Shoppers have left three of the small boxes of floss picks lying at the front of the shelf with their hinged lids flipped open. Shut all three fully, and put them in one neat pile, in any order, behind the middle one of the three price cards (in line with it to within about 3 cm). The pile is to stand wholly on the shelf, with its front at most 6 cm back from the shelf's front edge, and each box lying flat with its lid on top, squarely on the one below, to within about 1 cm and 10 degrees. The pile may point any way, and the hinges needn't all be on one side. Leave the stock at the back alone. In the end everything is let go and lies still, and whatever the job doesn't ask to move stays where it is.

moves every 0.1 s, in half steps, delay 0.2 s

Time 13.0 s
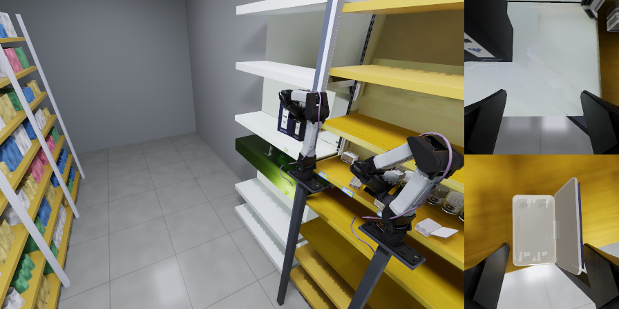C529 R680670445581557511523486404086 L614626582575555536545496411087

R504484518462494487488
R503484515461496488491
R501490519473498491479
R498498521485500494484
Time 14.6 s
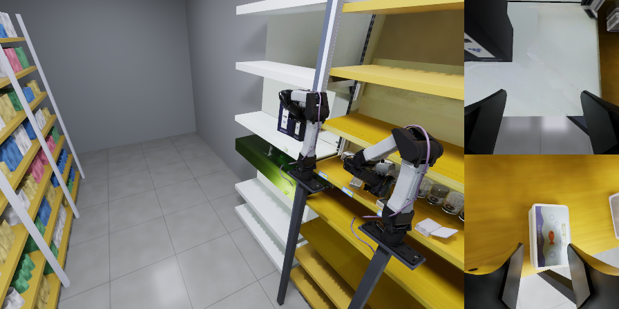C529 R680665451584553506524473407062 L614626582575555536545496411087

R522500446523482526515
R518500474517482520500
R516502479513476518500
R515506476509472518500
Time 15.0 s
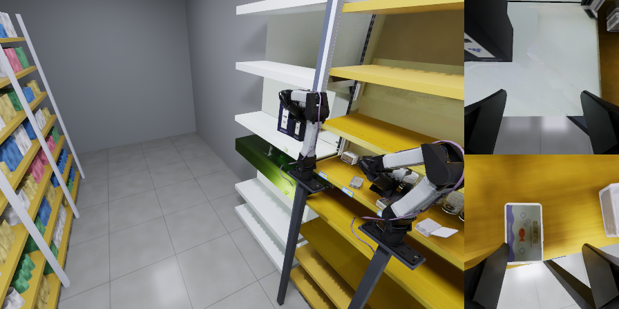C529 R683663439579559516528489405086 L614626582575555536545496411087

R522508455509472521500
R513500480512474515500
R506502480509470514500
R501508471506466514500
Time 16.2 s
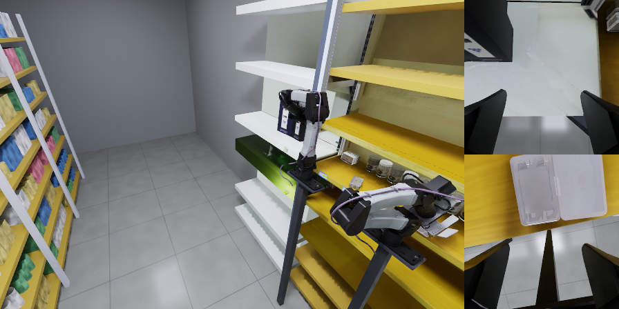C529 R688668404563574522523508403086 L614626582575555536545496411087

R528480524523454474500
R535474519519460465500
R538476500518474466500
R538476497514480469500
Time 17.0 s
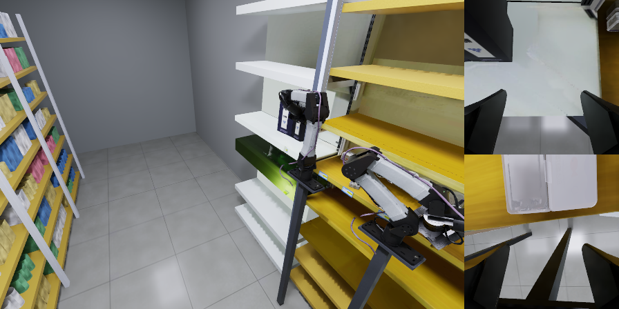C529 R688671401558570542533527409086 L614626582575555536545496411087

R545470483503492468500
R546468481500492466500
R547466484497492467500
R546466486496492469500
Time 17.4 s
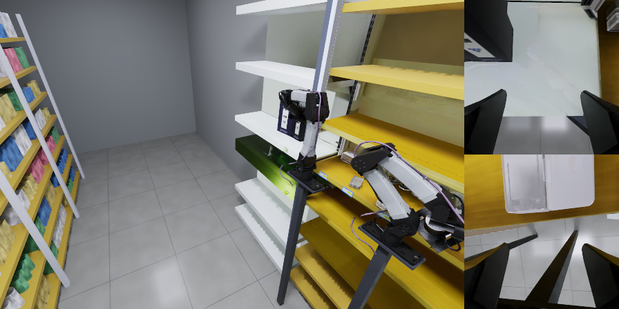C529 R688672400558568545533531411086 L614626582575555536545496411087

R545466488496494469500
R542466488497494471500
R542466488497494471500
R537470490500496475500
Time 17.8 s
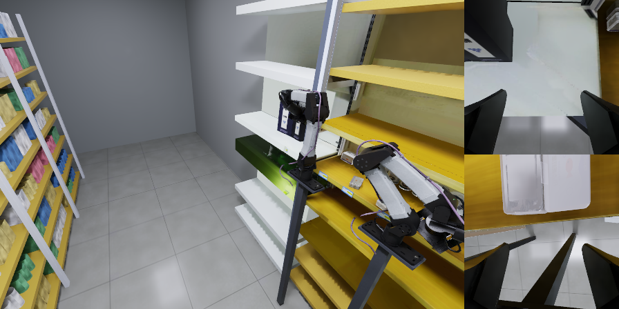C529 R689672400559566546536529411086 L614626582575555536545496411087

R527478496500498482500
R516486499502498488500
R508492502501500494500
R504494502
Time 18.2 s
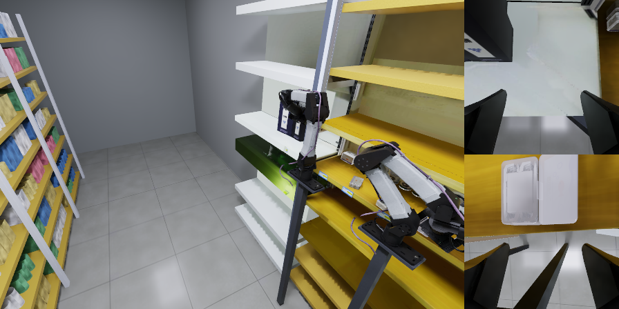C529 R693669398565561546540524412086 L614626582575555536545496411087

hold
hold
hold
hold
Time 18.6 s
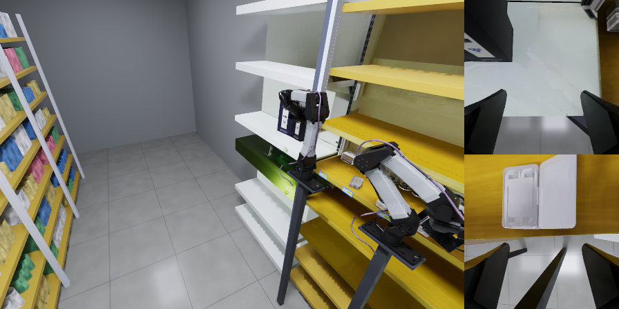C529 R694668398566560546541523412086 L614626582575555536545496411087

hold
hold
hold
R504502502502500501500
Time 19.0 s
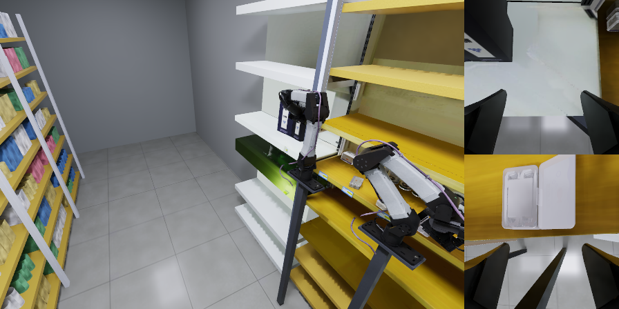C529 R694668398566560546540523411086 L614626582575555536545496411087

R509502505
R514502507501500498500
R517504507502502496500
R518506505
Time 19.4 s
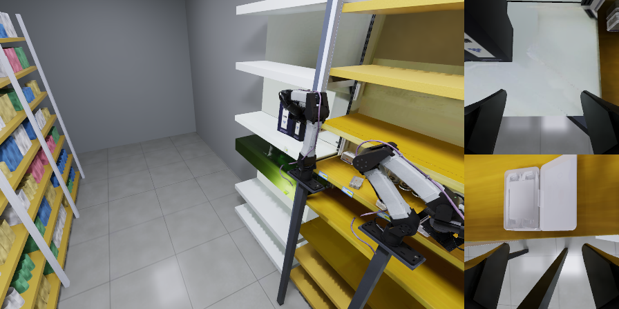C529 R695667399566559547541524412086 L614626582575555536545496411087

R515512506503504499500
R513516509504504500500
R511518508504506500500
R511518508
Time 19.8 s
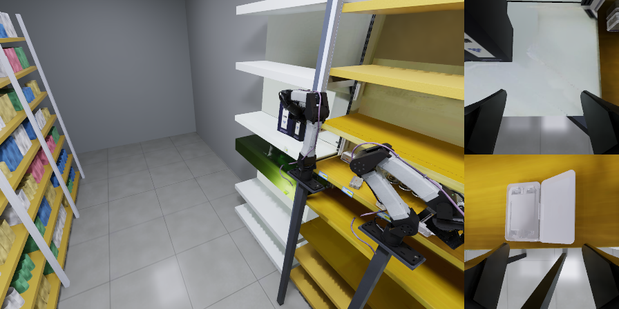C529 R698665400568556547542523412086 L614626582575555536545496411087

R509518505
R510522503
R508524502499506502500
R510526503497506501500
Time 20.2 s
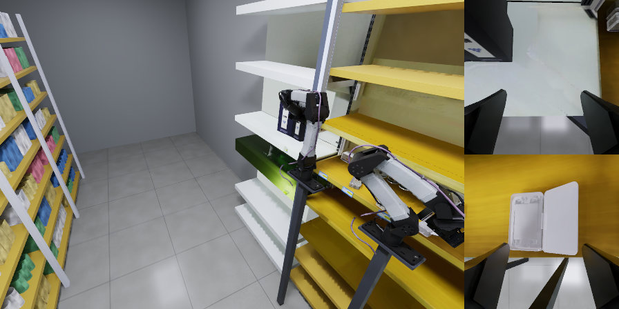C529 R701665402569554548542525413086 L614626582575555536545496411087

R512524502497506501500
R515522501497506501500
R515522501496506503500
R513524500496506503500
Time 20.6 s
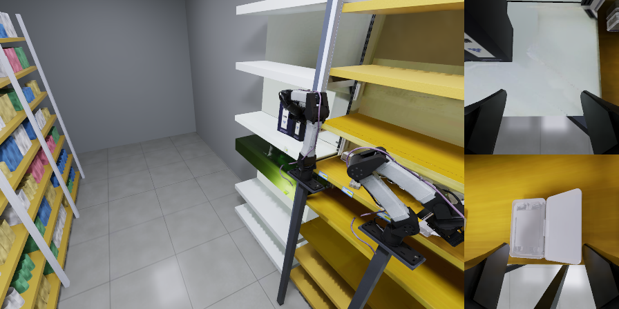C529 R703665404569553549543525413086 L614626582575555536545496411087

R509524496496508503500
R507528495498508504492
R505532498497508505492
R503532499495506504495
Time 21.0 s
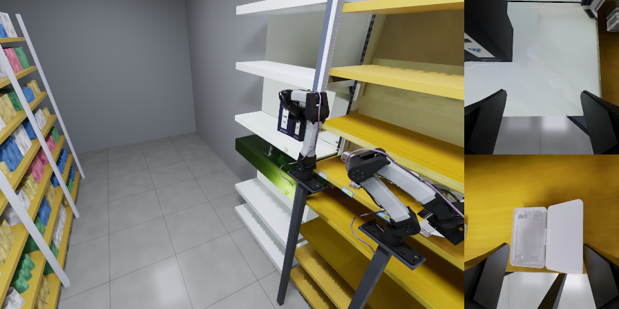C529 R705665405570552549542525413084 L614626582575555536545496411087

R500530496495506504500
R500528491495506504500
R500528491496504503500
R497530492495504504500
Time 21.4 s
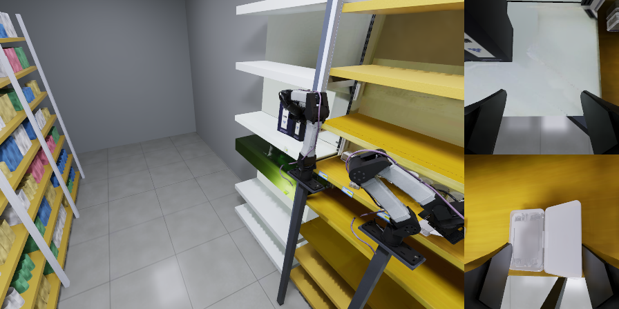C529 R706666406570552549542525413079 L614626582575555536545496411087

R497530494495504504500
R497528494496504503500
R497528494495504502500
R494530495495504504500
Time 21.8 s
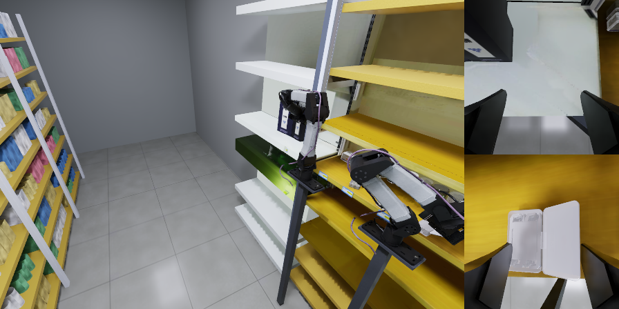C529 R706667406570552549541526413079 L614626582575555536545496411087

R495528493495504504500
R497528494496504503500
R497530494496504503500
R494530495495504504500
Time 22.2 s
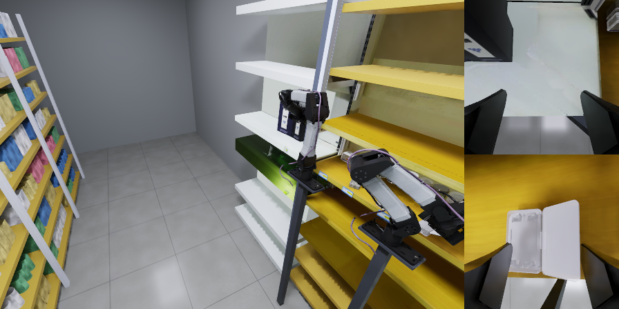C529 R706668406570552548541526413079 L614626582575555536545496411087

R494528495495504504500
R497526494495504504500
R497526494496502503500
R494526495496502503500
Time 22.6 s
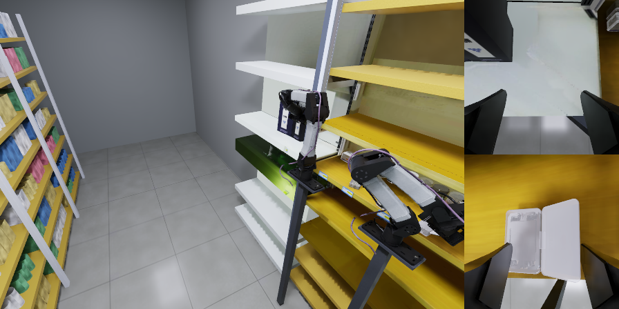C529 R706668406570552548541526413079 L614626582575555536545496411087

R494524495495502502500
R496518495
R501510494
R503504495
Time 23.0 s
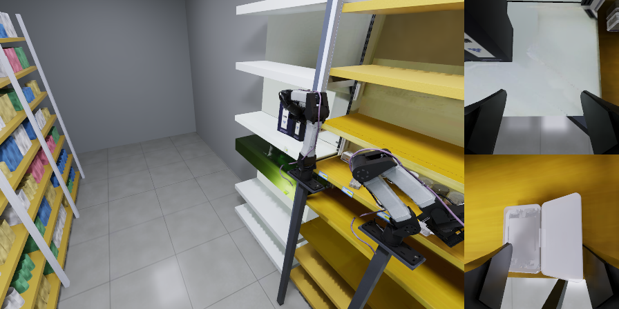C529 R705671406570554548540527412079 L614626582575555536545496411087

R500504496
R497506496
R496506498
R496506498
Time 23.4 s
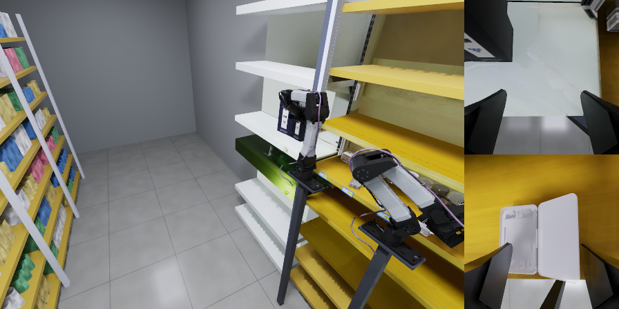C529 R706671405571553547540525412079 L614626582575555536545496411087

R500500500500500500500
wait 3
R497502501495500497494
R496504503489500494494
R495504502481502492494
R490508497475506496500
R488510493476508499494
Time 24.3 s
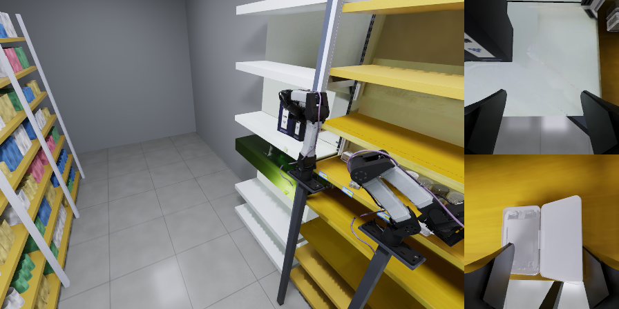C529 R706670406572551547544519412073 L614626582575555536545496411087

R485510494476510503495
R482512495478512507491
R481512497478512507494
R482512495478512507490
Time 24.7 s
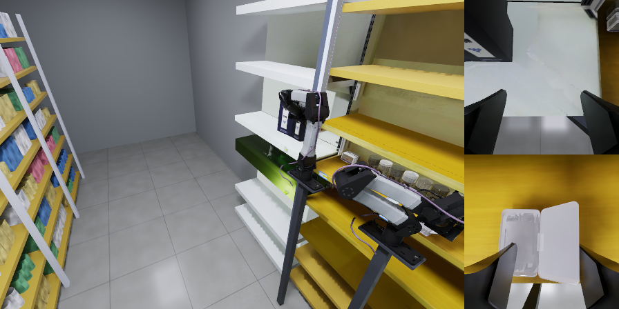C529 R707668407577551539546499411066 L614626582575555536545496411087

R481512497479512505493
R481506497487514507500
R480500494495516509500
R483492493502516510516
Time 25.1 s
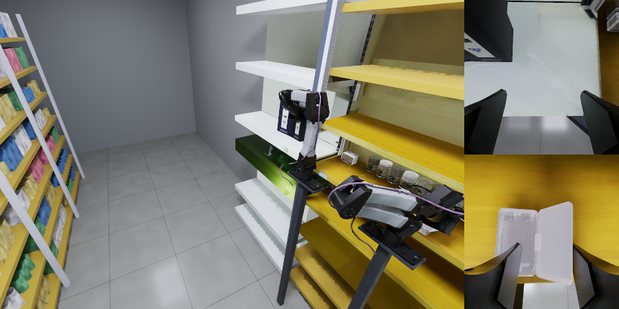C529 R706667409579552533546486413056 L614626582575555536545496411087

R483486498504514509516
R481486506506510510524
R482488513511508510515
R485488510511508508509
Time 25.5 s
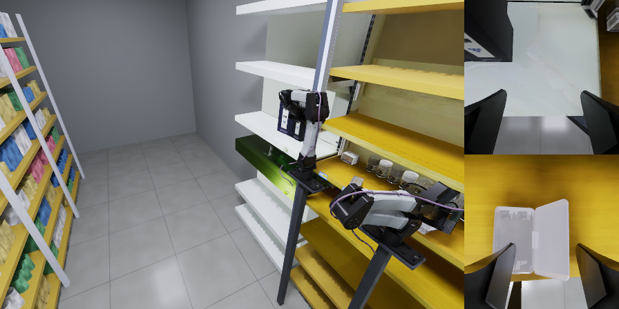C529 R705667408580553529543484411074 L614626582575555536545496411087

R487490511510506507500
R488492514508502506500
R487492516508500506500
R490492511508502506500
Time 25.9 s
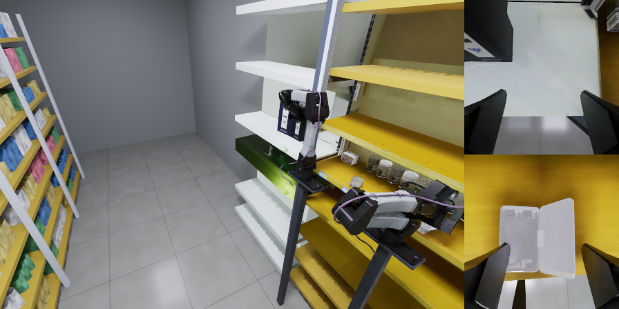C529 R704667410579554529543486411085 L614626582575555536545496411087

R490492506508504506500
R490492506506504505500
R491492504506502505500
R491492504506502505500
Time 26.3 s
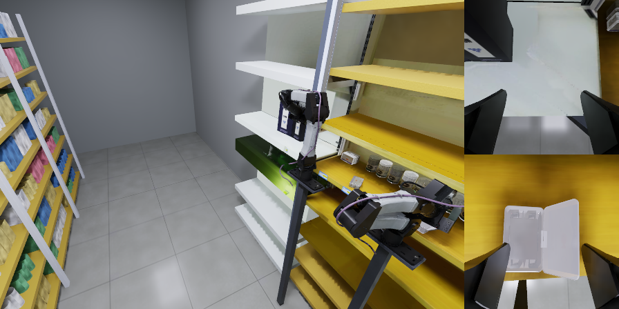C529 R704667411579554530543487411085 L614626582575555536545496411087

R491492504506502505500
R493492505506502505500
R495490504505502503500
R500490504
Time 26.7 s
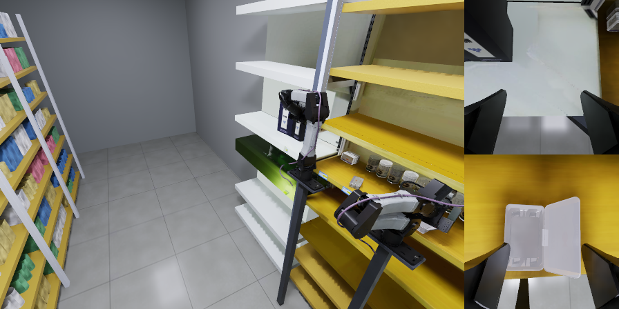C529 R703667411578556529542488410085 L614626582575555536545496411087

R503488504
R507488504
R507488504501498494500
R508490502
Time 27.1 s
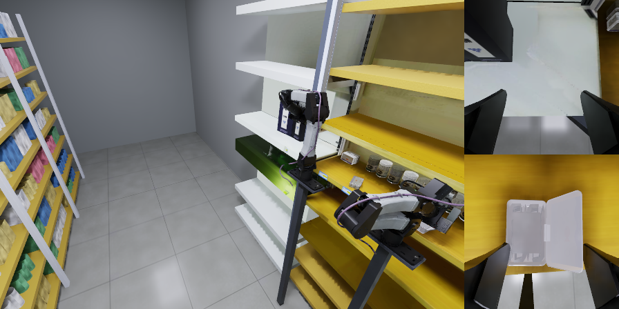C529 R702667411577557529542490410085 L614626582575555536545496411087

R507490504
R507490504
R507490504
R508490502
R508490502
R506492501
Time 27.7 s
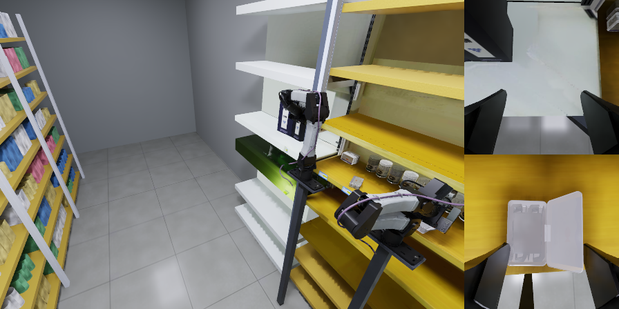C529 R702667411577557530542490410085 L614626582575555536545496411087

R504496500
hold
hold
hold
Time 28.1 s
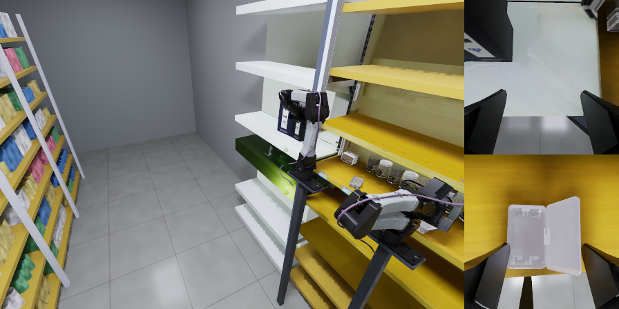C529 R703666411578555530542490410085 L614626582575555536545496411087

hold
hold
R495504509515498506500
R495508518528498510500
R493512521536500517500
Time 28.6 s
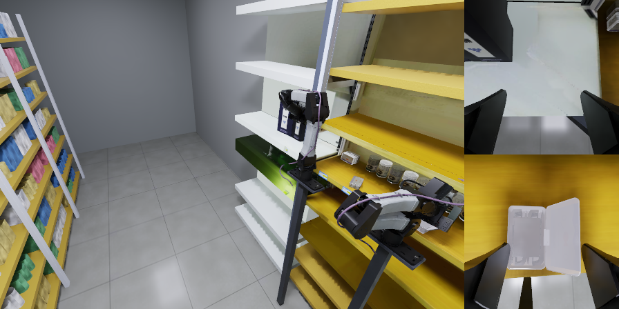C529 R703665412578555531543491410085 L614626582575555536545496411087

R490518531541500521500
R488530527534498525500
R488538519527500526500
R491544504508502520500
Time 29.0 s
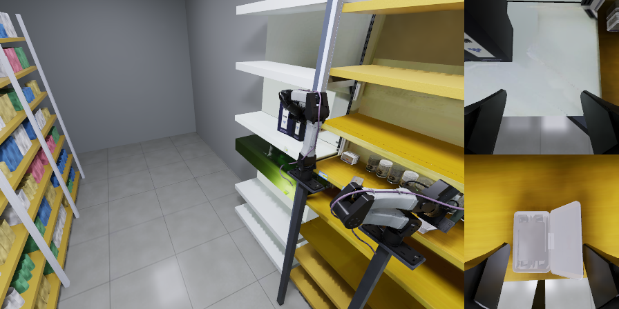C529 R703665413576553538542506409085 L614626582575555536545496411087

R491550495490502515500
R491546486472504506500
R491542475460510499500
R493532467453514491500
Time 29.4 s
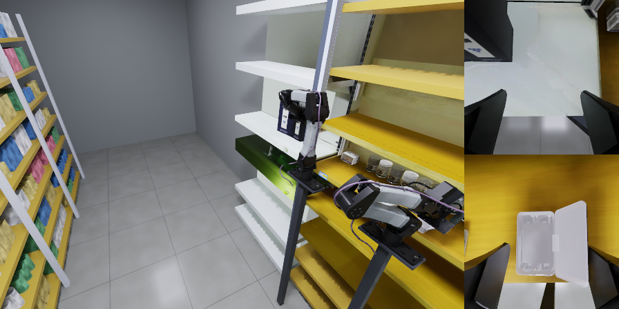C529 R704667415573555540543508410085 L614626582575555536545496411087

R495522459449520485500
R493520458449524485500
R491522457450526487500
R491520461453528487488
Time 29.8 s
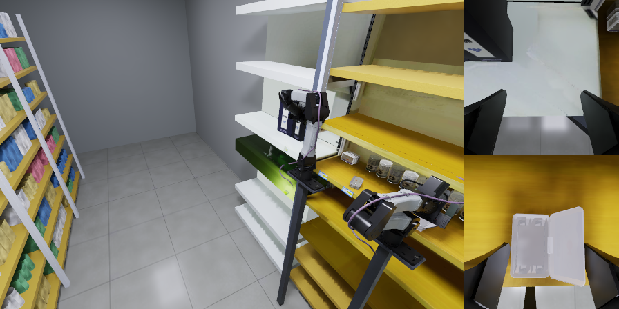C529 R704665417579552533547485413085 L614626582575555536545496411087

R494518465456528484488
R492520476470526489477
R498518483485528490484
R494524490492524494475
